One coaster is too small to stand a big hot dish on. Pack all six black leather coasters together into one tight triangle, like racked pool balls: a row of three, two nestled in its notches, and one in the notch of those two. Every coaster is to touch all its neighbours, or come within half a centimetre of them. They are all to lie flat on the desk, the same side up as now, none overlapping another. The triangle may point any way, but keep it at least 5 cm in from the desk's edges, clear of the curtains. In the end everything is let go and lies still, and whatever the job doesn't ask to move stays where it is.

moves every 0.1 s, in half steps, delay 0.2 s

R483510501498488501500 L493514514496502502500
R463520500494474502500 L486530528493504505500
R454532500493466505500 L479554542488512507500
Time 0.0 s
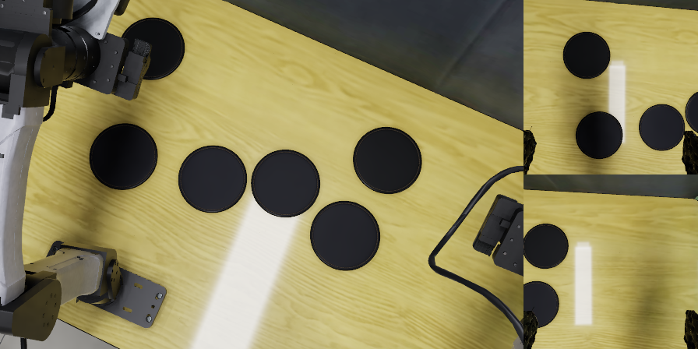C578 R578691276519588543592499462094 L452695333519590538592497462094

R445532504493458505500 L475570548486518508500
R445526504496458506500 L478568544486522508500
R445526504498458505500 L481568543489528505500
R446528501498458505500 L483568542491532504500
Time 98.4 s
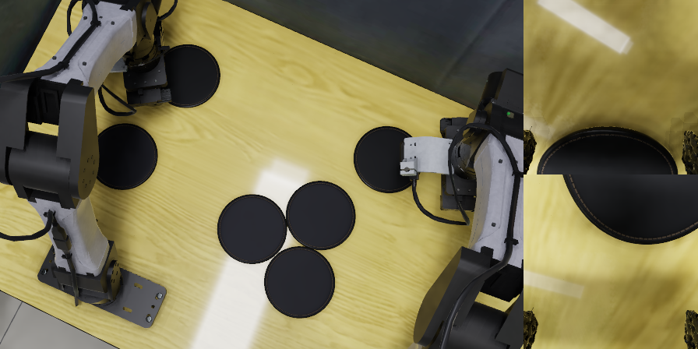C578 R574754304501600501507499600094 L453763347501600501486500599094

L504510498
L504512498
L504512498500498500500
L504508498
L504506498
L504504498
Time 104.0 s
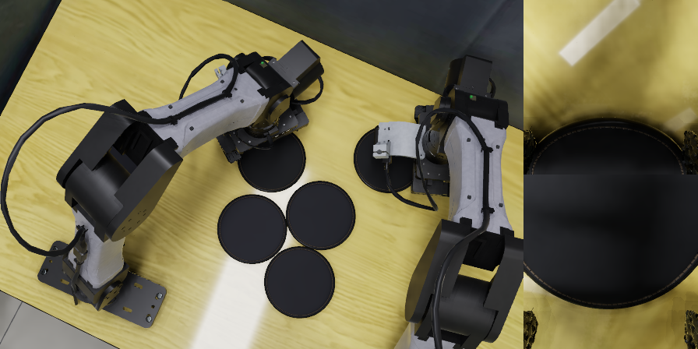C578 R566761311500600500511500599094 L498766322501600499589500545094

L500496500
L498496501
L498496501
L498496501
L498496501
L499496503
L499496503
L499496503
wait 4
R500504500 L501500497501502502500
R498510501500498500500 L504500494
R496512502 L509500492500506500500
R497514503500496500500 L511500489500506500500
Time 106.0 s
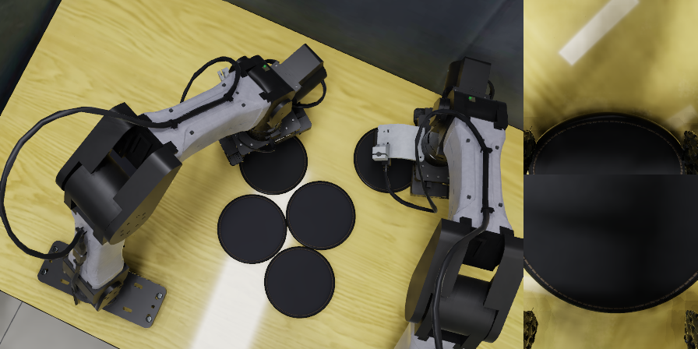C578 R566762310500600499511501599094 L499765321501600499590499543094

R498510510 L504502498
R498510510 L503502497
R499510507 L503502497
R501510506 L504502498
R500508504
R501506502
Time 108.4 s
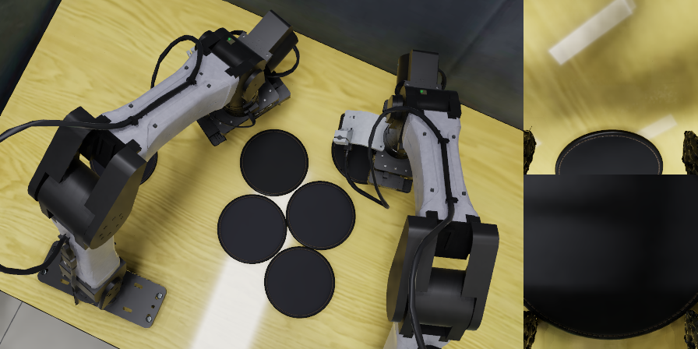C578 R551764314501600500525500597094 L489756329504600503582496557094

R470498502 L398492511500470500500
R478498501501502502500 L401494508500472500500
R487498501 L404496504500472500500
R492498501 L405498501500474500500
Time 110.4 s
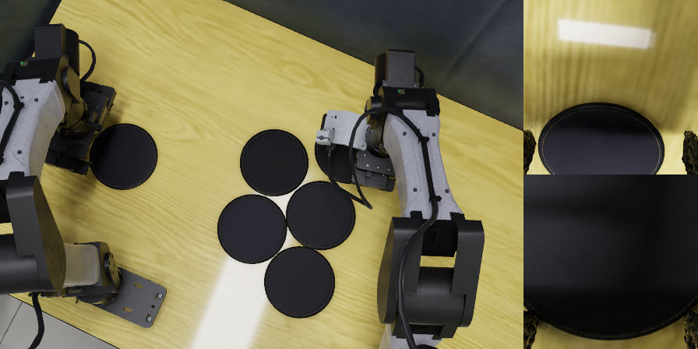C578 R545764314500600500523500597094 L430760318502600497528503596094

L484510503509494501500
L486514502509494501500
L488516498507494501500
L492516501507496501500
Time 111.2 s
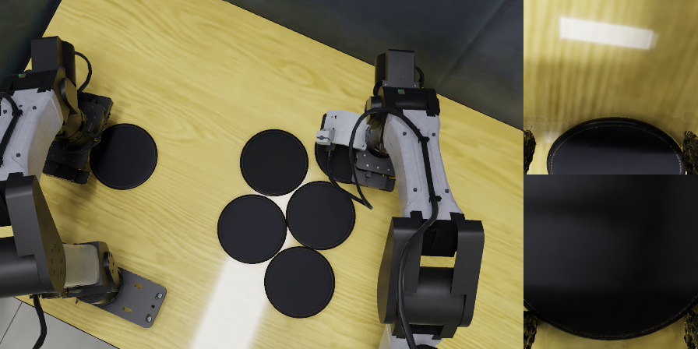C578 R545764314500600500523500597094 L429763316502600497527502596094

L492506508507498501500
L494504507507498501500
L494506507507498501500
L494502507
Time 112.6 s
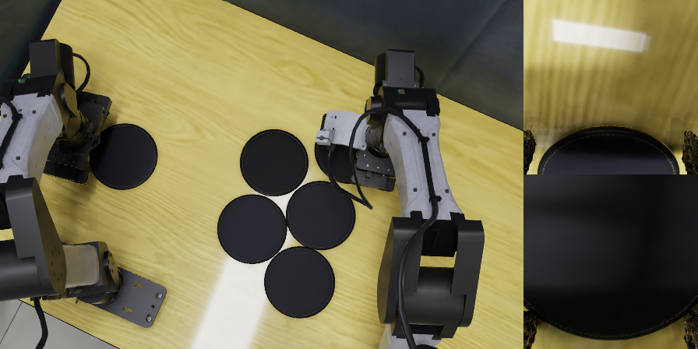C578 R545764314500600500523500597094 L428764317501600501526498597094

R483498501 L502510499
R487500501 L502510499
R492500501 L501510497
R494500501 L501510497
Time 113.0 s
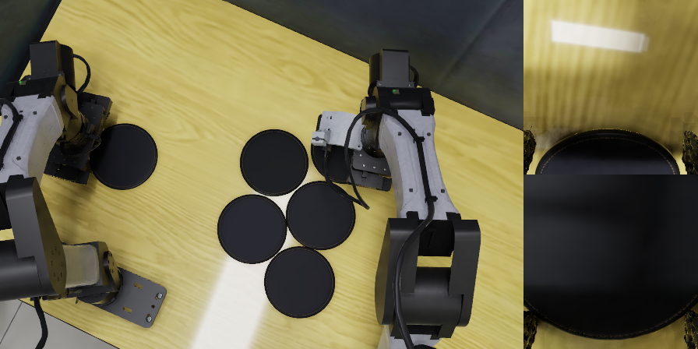C578 R543764314500600500521500598094 L428764317501600502526498597094

R494500501 L501510497
R494500501 L501508497
R496500500 L501508497
R496500502 L501506497
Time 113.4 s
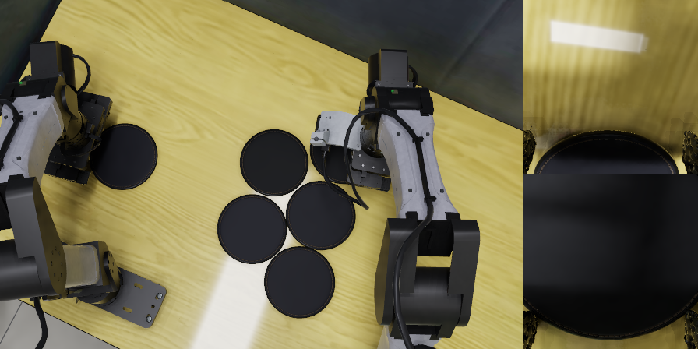C578 R543764314500600500521500598094 L428764318501600502526498597094

L501504497
hold
hold
hold
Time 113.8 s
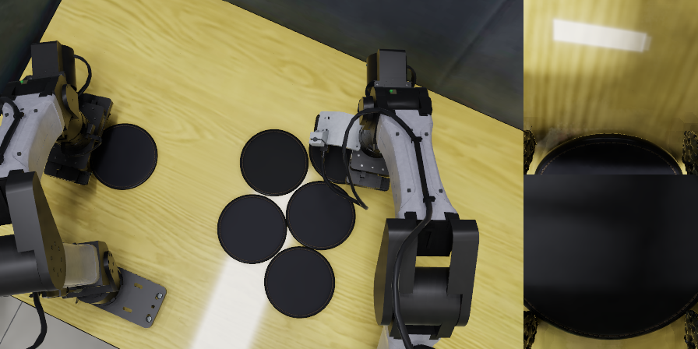C578 R543764314500600500520500598094 L428765317501600501525499597094

hold
R515500500 L509500501
R530500498 L518500501
R534498498500498500500 L527500502
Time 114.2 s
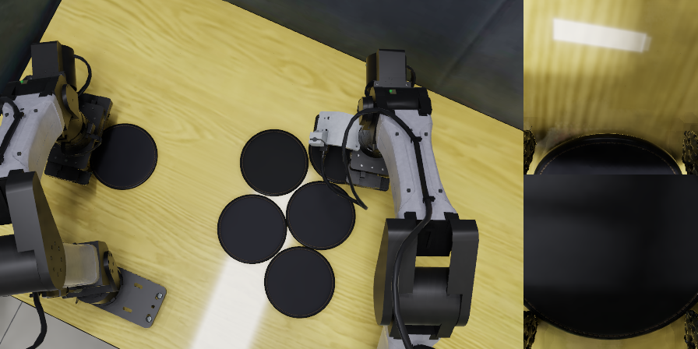C578 R543764314500600500520500598094 L429765317501600501525499597094

R536498498500494500500 L529500501500502500500
R530468509506494499500 L531500502
R523440518513496499500 L535500500
R516430522514496498500 L532500499
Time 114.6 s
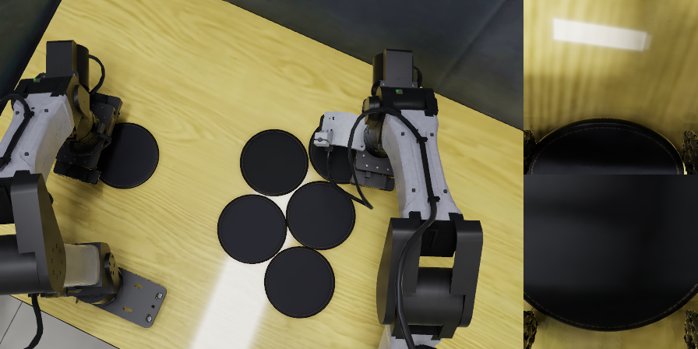C578 R546763314500600500519500598094 L433765318500600500527500596094

R524420505513502499500 L549500498500500496500
R532424484506508498500 L567500495499500492500
R547442452497516499500 L579500492500500489500
R557456434494520501500 L582500489498498486500
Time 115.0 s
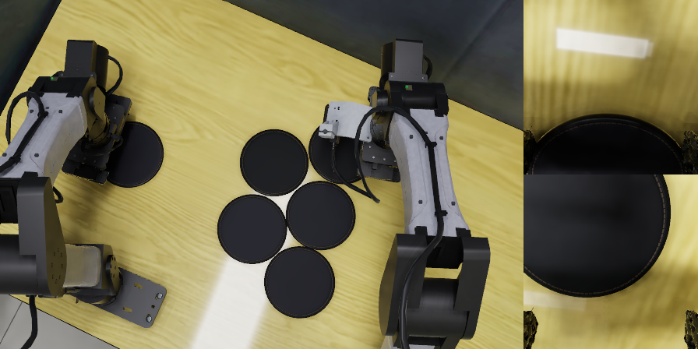C578 R546753316500600507519493598094 L436765318494600501529501596094

R558468423491524499500 L578500489499494483500
R555482411487528501500 L584502484498492479500
R552490408487530501500 L589502479497492477500
R545494418487526501500 L585502479496494476500
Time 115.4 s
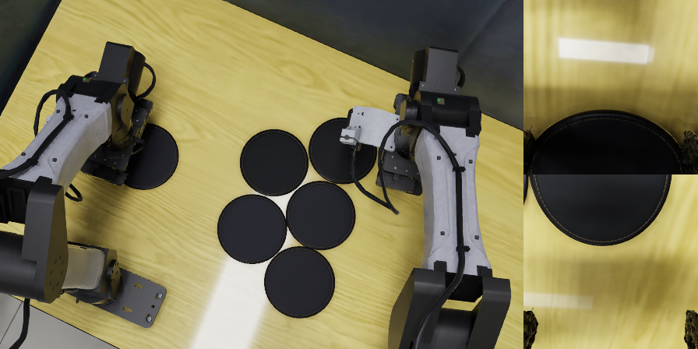C578 R554745308501600507529493596094 L443765317490599502532501595094

R539496424490524502500 L581504476495494478500
R533498434492522501500 L578504473495494478500
R528502438492520501500 L577504471494494476500
R521502452492516501500 L563504475492494477500
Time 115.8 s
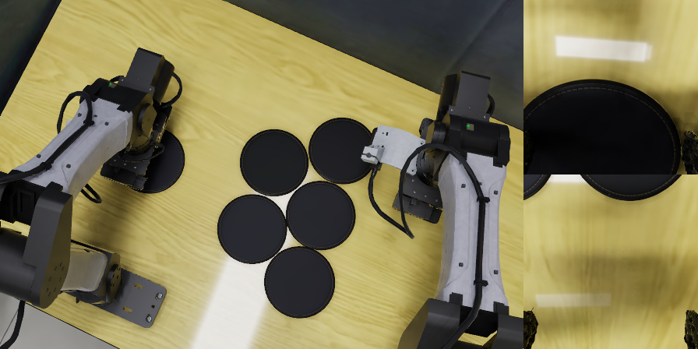C578 R560743298500600503539497592094 L451765315491599504533500594094

R514504468494510501500 L559504475492494477500
R509508476494508501500 L560504472492494477500
R507510480494506501500 L562504471492494477500
R507508480494506501500 L558504473491494478500
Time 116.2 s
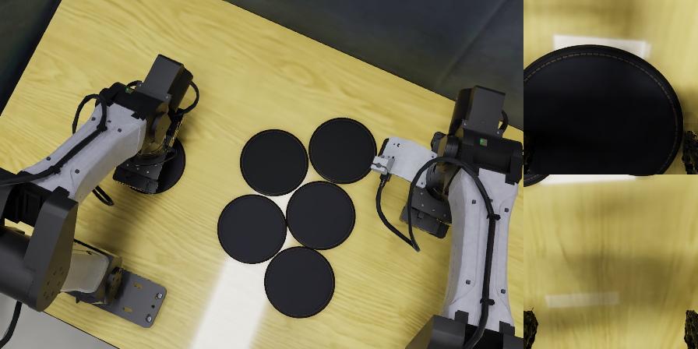C578 R561742295500600502543498590094 L455765314491599504533499594094

R507508480494506501500 L554504475491494478500
R507508482494506501500 L554504473491494478500
R508506483496506500500 L554506473491494478500
R507504491 L554506473491494478500
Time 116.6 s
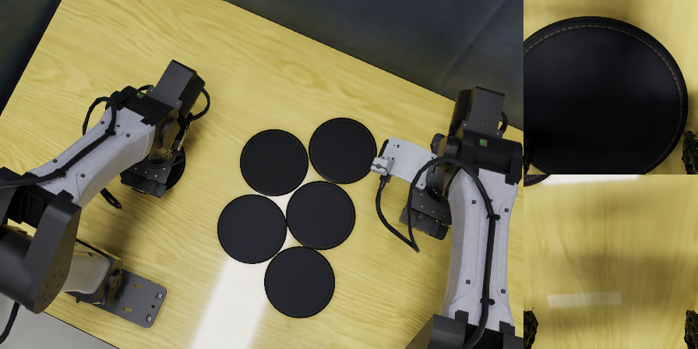C578 R562743293500600500544500590094 L457765313491599505534498594094

R504502494 L548506475491494478500
L544506477491494478500
L543506477490494476500
L541506478488496477500
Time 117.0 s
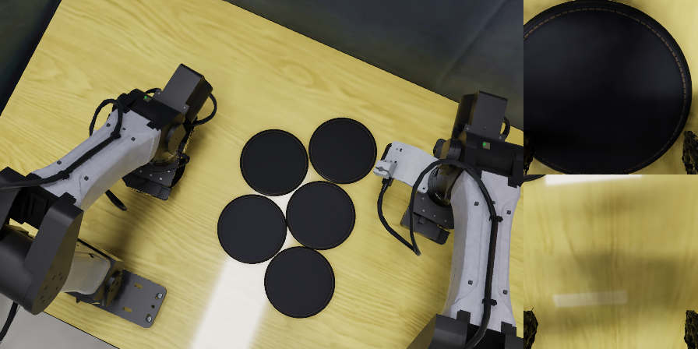C578 R562743292499600500546500589094 L459765312490599505533498594094

L539506479489496479500
L539504479489498479500
L537504480491498478500
L538504482491498480500
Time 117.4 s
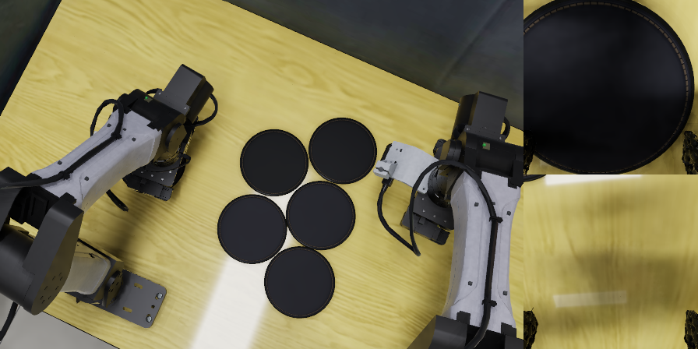C578 R562743292500600500546500589094 L459765312491600505532498595094

L538504482491498480500
L536504482491498480500
L536504482491498480500
L534504483491498480500
L534504483492498482500
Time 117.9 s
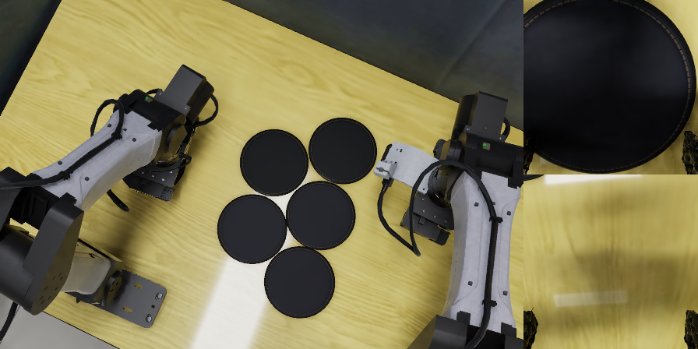C578 R562743292500600500546500589094 L460765312492600504532498595094

L532504484492498482500
L532504484492498482500
L530504485492498482500
L530504483493498483500
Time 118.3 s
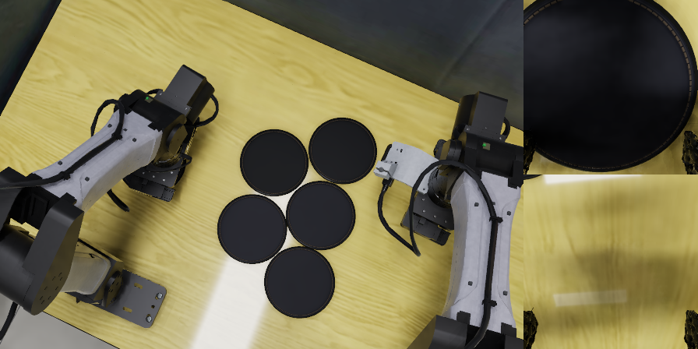C578 R562743292500600500546500589094 L460765311493600504532499595094

L528504484491498484500
L528504484491500484500
L526504485491500484500
L526504485494500485500
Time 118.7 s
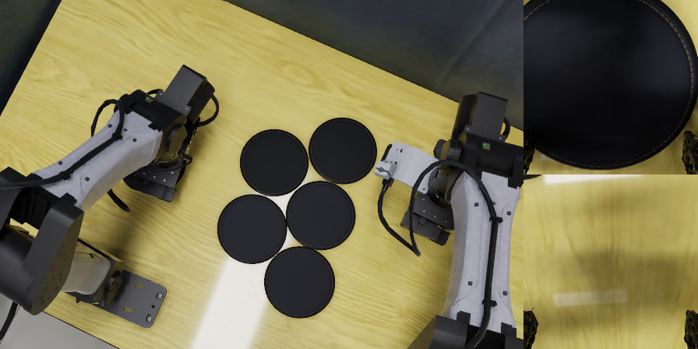C578 R562743292500600500546500589094 L461765311493600504532499595094

L524504485494500485500
L524504485494500485500
L520504487494500487500
L520504487494500487500
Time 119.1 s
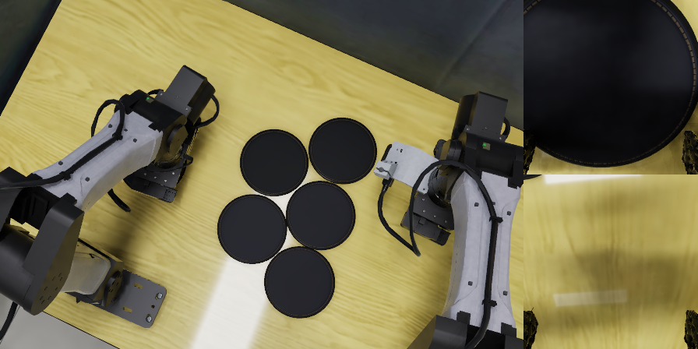C578 R562743292500600500546500589094 L461765311495600503532499595094

L519504488494500487500
L519504488494500487500
L519504488494500487500
L519504488494500487500
L519504488494500487500
L519504488494500487500
L519504488494500487500
L519504488494500487500
L501504497495502489500
L483504507493504490500
L472502512493510490500
L464500518497514493500
L472474527506516498500
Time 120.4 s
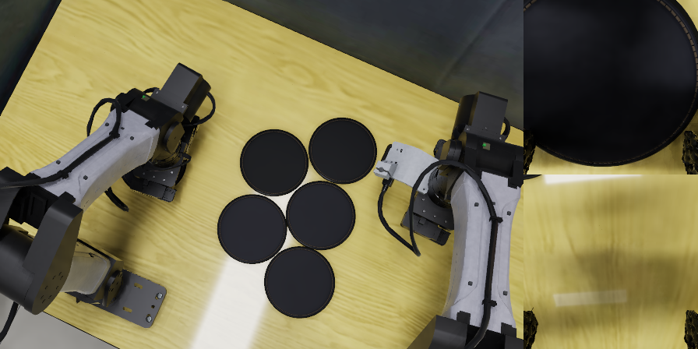C578 R562743292500600500546500589094 L461765311501600499530500595094

L479448537516514502500
L461430545518518506500
L439416550516518506500
L414440537507518510500
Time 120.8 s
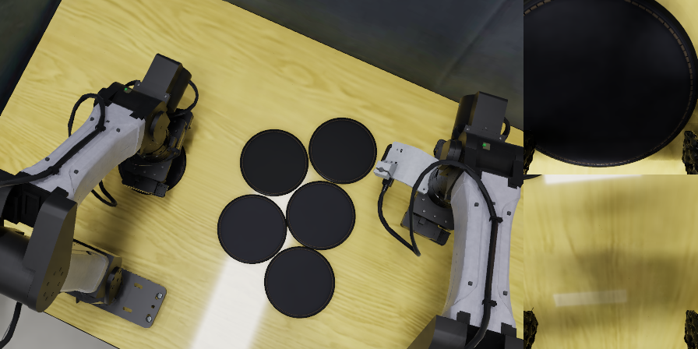C578 R562743292500600500546500589094 L459761315507600502533495594094

L409470515497518514500
L416490501493520514500
L435492500493520514500
L448502496495520513500
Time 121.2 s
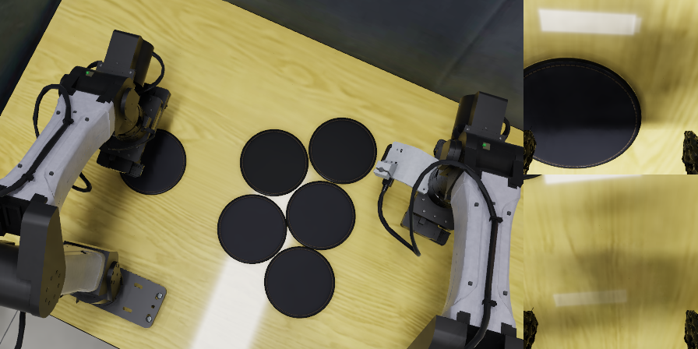C578 R562743292500600500546500589094 L449758320507600504535494593094

L458510494494520511500
L460512493494518511500
L462516492494516511500
L470518496497516512500
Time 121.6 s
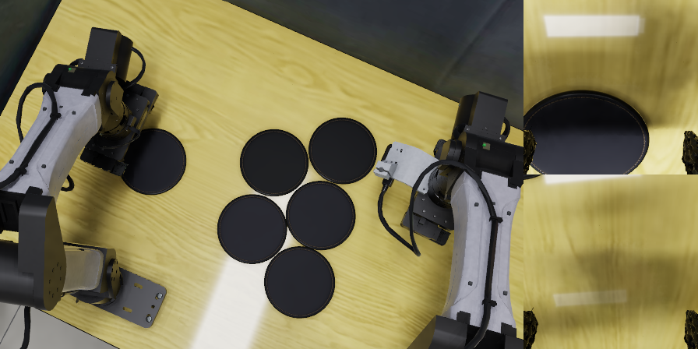C578 R562743292500600500546500589094 L445759320506600502540496592094

L476516499500516511500
L481516502502516510500
L484512503502514510500
L486510504502512510500
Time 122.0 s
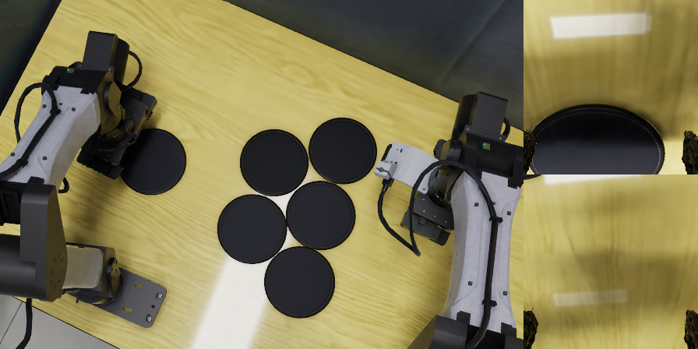C578 R562743292500600500546500589094 L445762318506600500544498590094

L483506505502510510500
L482502503500510511500
L483500501500510511500
L483500501500508511500
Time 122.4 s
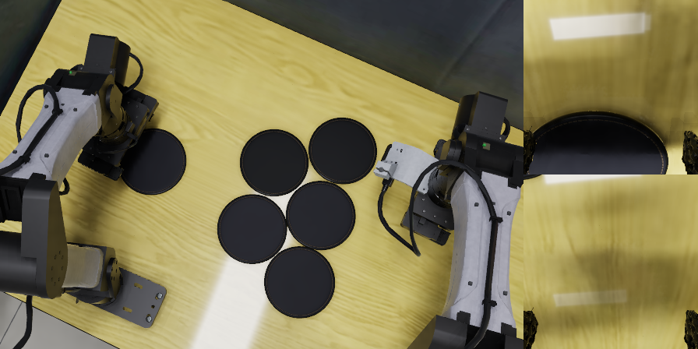C578 R562743292500600500546500589094 L445763319506600500545497589094

L483498501500508511500
L481498502500508511500
L483498501499508509500
L487498501501506506500
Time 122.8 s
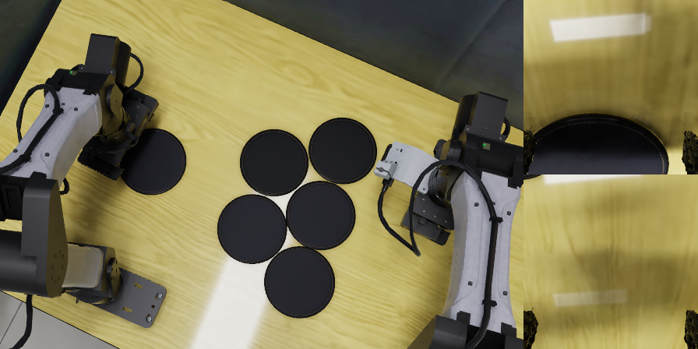C578 R562743292500600500546500589094 L444764319504600500547498588094

L491498499
L496498500
hold
hold
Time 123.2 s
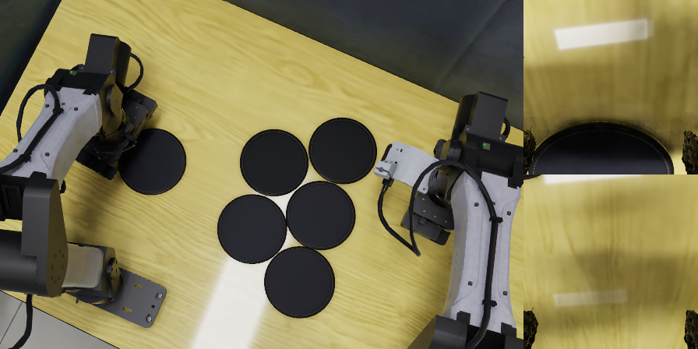C578 R562743292500600500546500589094 L443764319501600501550499587094

hold
L498502496
L496506495500496500500
L493510494
L492512492
L492512497
L494508502
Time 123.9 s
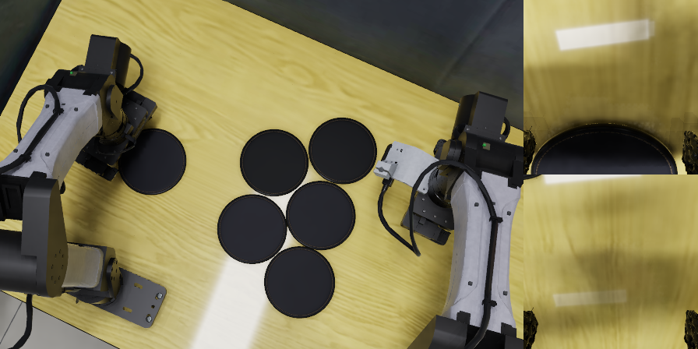C578 R562743292500600500546500589094 L442764318501600499549500587094

L498506505
L497506503
L497506503
L497504503
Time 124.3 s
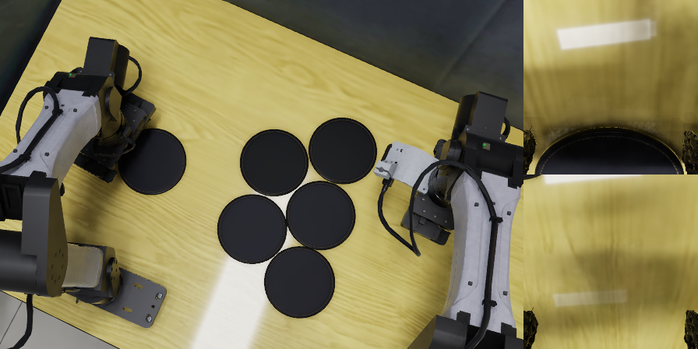C578 R562743292500600500546500589094 L442765318501600500549500587094

L499502503
hold
hold
hold
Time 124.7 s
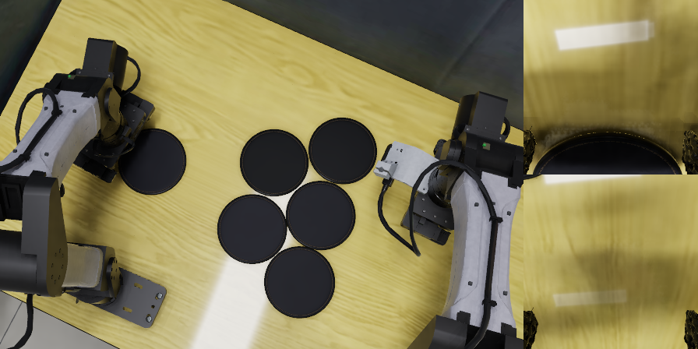C578 R562743292500600500546500589094 L442766318501600501548499587094

hold
L510498498
L519498498499498498500
L526498495
L533498495
L541498493499494498500
L545498489499490498500
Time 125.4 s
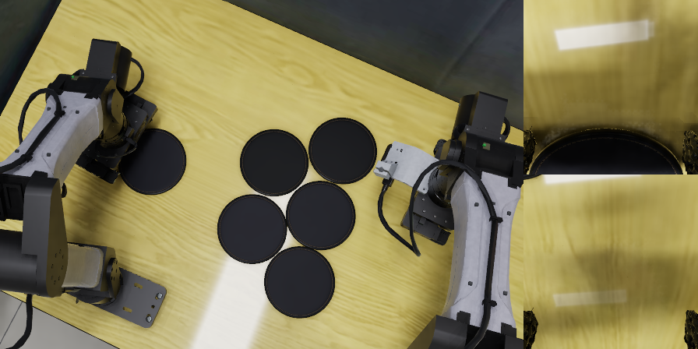C578 R562743292500600500546500589094 L444766318501600501549499587094

L555498485499488498500
L562498482499486498500
L565498479499486498500
L558498477499486498500
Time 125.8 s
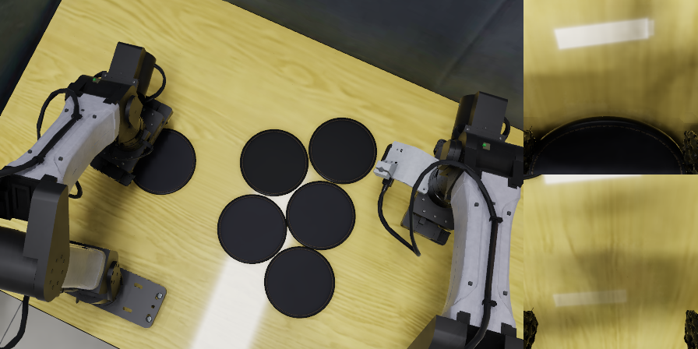C578 R562743292500600500546500589094 L451766316501600501549499587094

L550498479498484496500
L540498481498486496500
L534498483498486496500
L530498483497488497500
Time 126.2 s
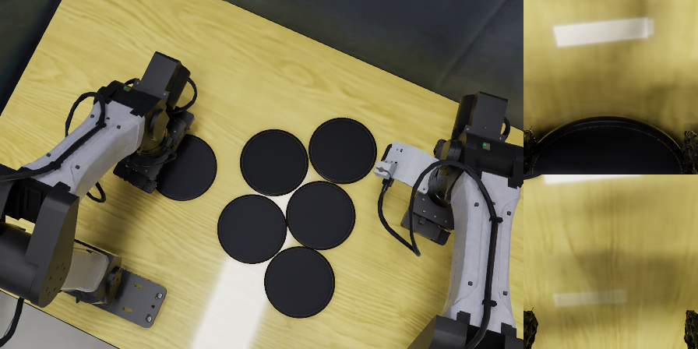C578 R562743292500600500546500589094 L458766314500600501547499588094

L528498484497490497500
L524498485497492497500
L524498485497494497500
L524498485497494497500
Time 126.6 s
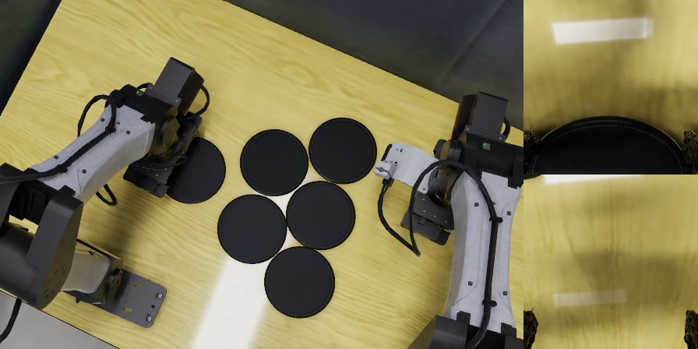C578 R562743292500600500546500589094 L461766312500600501544499590094

L524498485497494497500
L519498488497494497500
L515498489497494497500
L513498490497496497500
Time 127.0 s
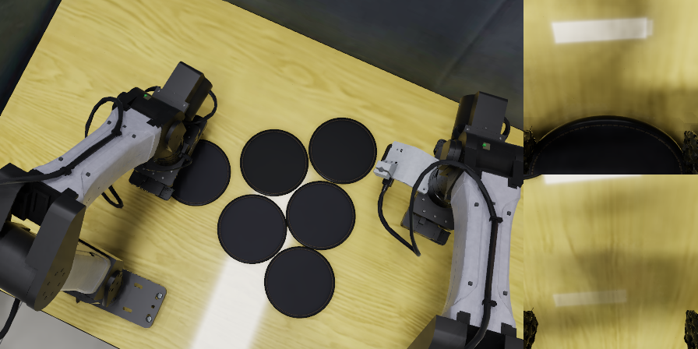C578 R562743292500600500546500589094 L463766311500600502543499590094

L513498490496496495500
L511498491496496495500
L511498491
L511498491
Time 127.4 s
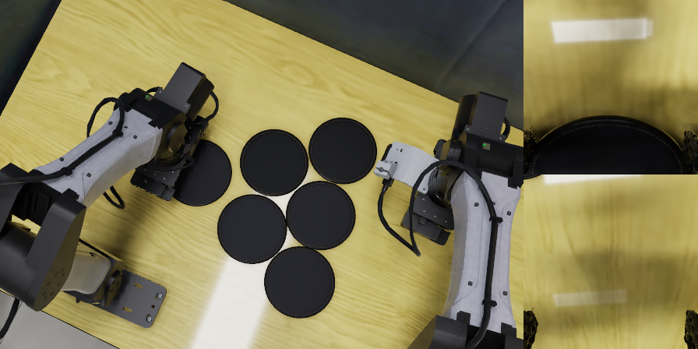C578 R562743292500600500546500589094 L463766311500600502542499591094

L509498492
L506498493
L505498496
L503500497
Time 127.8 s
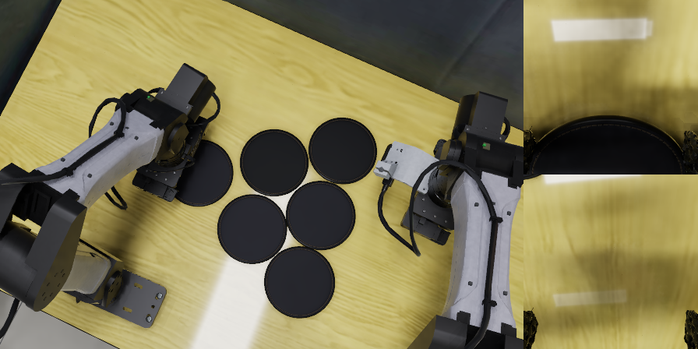C578 R562743292500600500546500589094 L464766311500600501541499591094

L503498497
hold
hold
hold
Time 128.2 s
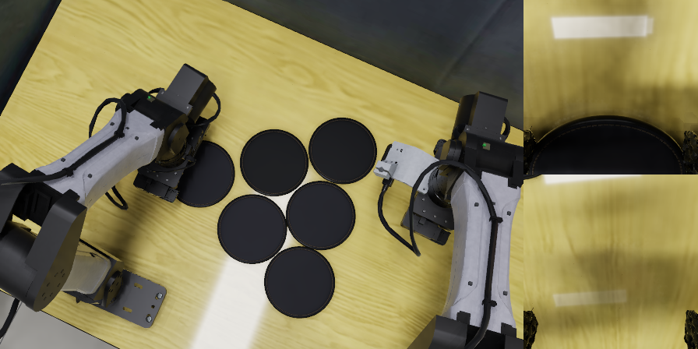C578 R562743292500600500546500589094 L465766311501600501541499591094

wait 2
L501500497
L506500493
L509498492501498502500
L509500492
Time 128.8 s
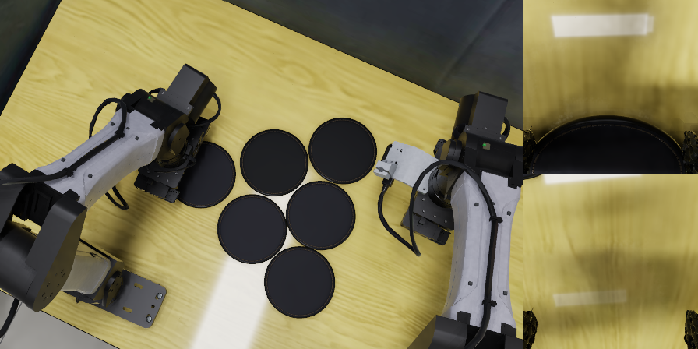C578 R562743292500600500546500589094 L465766310501600500541499591094

L505500496
hold
hold
hold
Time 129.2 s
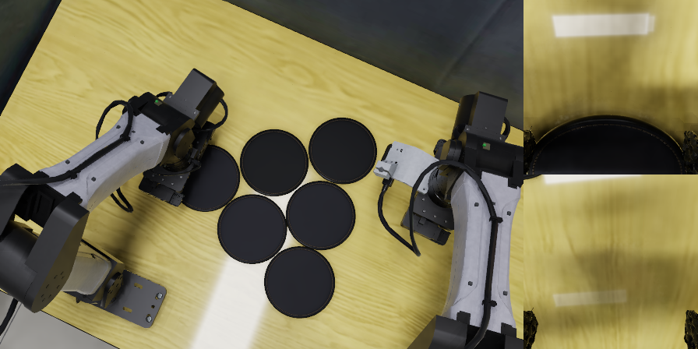C578 R562743292500600500546500589094 L467766309501600500541499591094

hold
L488500507
L478500514
L475498517501502502500
